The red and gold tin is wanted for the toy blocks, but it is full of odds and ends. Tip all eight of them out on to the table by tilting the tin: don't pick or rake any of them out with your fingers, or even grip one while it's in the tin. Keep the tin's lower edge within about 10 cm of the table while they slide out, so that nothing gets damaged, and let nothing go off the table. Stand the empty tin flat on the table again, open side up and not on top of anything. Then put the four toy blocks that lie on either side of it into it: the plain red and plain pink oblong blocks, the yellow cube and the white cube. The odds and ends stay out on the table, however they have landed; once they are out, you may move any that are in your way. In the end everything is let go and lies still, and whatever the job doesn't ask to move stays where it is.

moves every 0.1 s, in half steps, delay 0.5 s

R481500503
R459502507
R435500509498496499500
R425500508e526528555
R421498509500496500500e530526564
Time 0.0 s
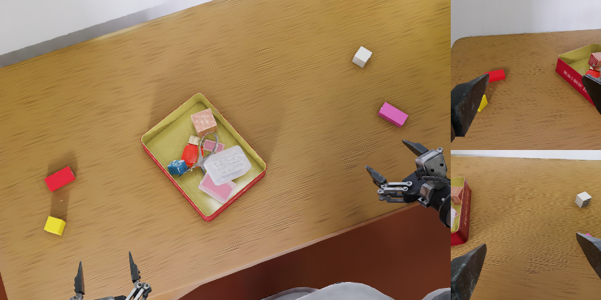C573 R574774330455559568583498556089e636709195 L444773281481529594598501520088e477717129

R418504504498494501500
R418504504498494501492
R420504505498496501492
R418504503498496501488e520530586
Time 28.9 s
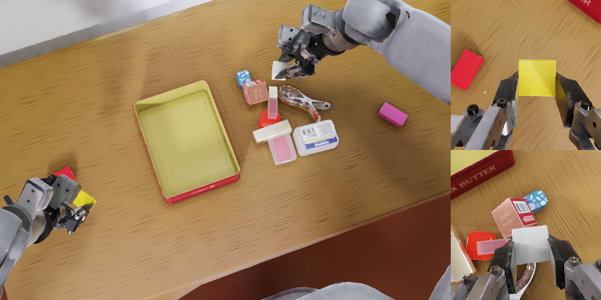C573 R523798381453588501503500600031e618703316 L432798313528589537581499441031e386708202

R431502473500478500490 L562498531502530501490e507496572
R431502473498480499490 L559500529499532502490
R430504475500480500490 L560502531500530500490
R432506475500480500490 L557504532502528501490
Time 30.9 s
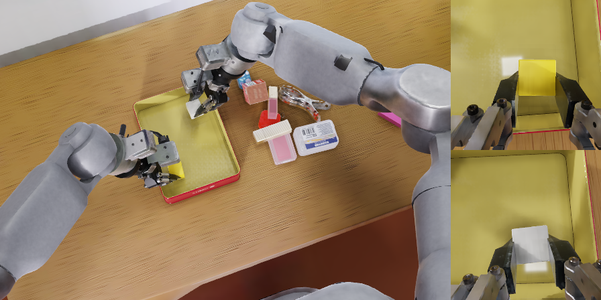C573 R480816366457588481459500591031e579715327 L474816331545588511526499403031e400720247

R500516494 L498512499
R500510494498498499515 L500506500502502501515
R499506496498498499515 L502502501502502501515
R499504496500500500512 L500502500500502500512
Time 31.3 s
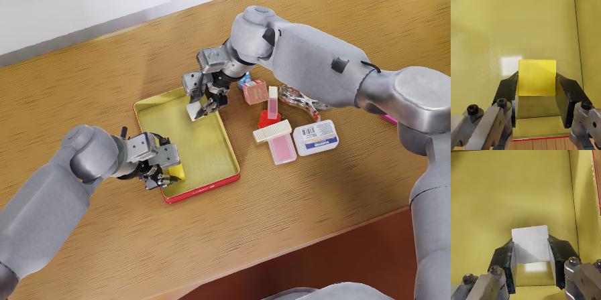C573 R481819366457588481459500591031e578717327 L474819331545588511526499403031e400722247

R497502495500500500505
R499504496
R499504496
R499504496
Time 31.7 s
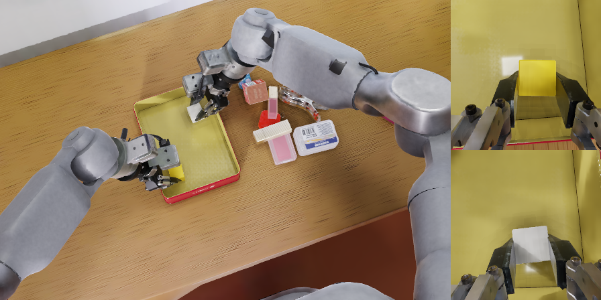C573 R481820366458588480458500591040e577718326 L474820331545588512525500403041e401722247

R498502493
R498502493
R498504493
R499504496
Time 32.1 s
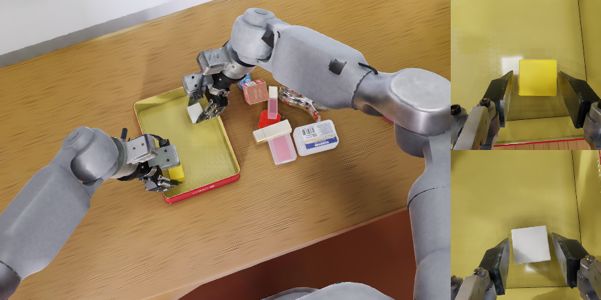C573 R481820366458589481459500591045e577717326 L474820331546588512525500403044e401722247

R499504496
R497502495
R498502493
R498502493
R498502493
R499504496
R499504496
R499504496
R499502496
R499502496
R499482496
R499462496
R504440501
R508428502
R522430502501504498500
R534438499501510498500
R551454497501512498500e567486489
R561466498501512496500
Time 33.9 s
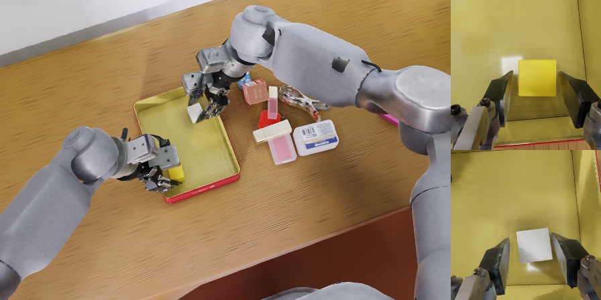C573 R481814365458589480459501591045e580715327 L473820331545588511525500403044e401722247

R566480495499514496500
R566490495499514496500
R569496496499514496505
R572500495499514496505
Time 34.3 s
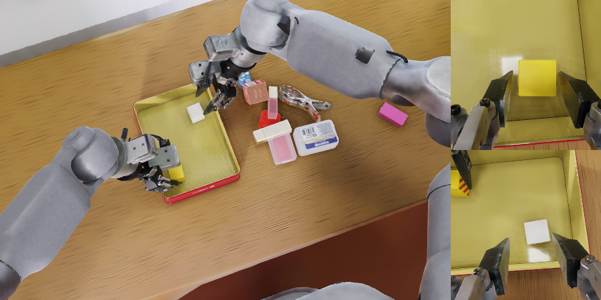C573 R489802366459590483465501594045e590709327 L473820331545588511525500403044e401722247

R572500495500516494505 L500480500
R569500496500516494500 L500460500
R568500496499516496500 L497438503
R571502497500518494500 L493430502
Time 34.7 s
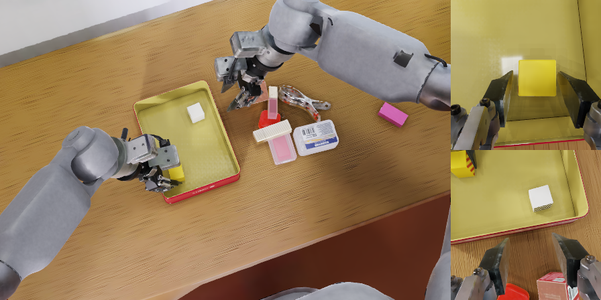C573 R503799366461591487475503597046e603707323 L473820331545588511525500403044e401722247

R574502495500518494500 L479432500502496501500
R570500494500518494500 L467440499499494502500
R571502497500518494500 L451454497499494504500
R569500496500516494500 L442464499499494504500
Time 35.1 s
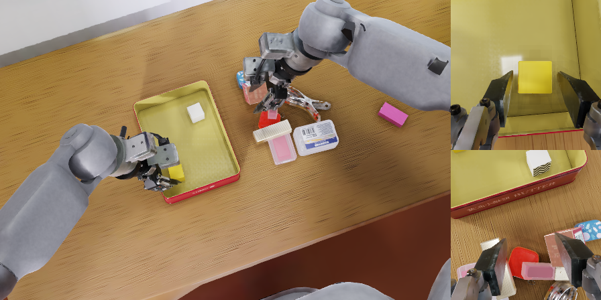C573 R517799365463593491487504599050e614705318 L473814330545589511525499403044e399719246

R571500497500518494506 L435478495499494504506
R569500496500518494506 L435486497499494504506
R571502497500518494506 L431494496499492504506
R571502497500518494500 L428498497499492504500
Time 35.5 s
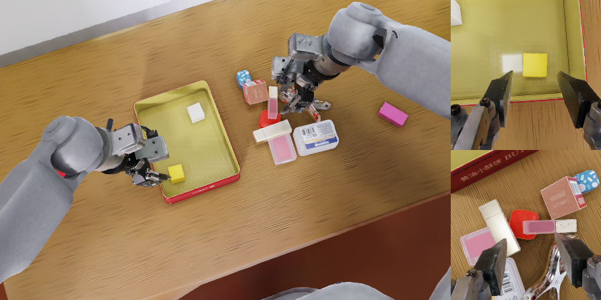C573 R532799365467594496501504600050e624702312 L466802330543589512527500404044e395714243

R575502498500518492500 L428498497499492504505
R577500498500518492500 L428498499498492506500
R577500498500516492500 L426500496498492506505
R577500498500516492500 L429500495499492504500
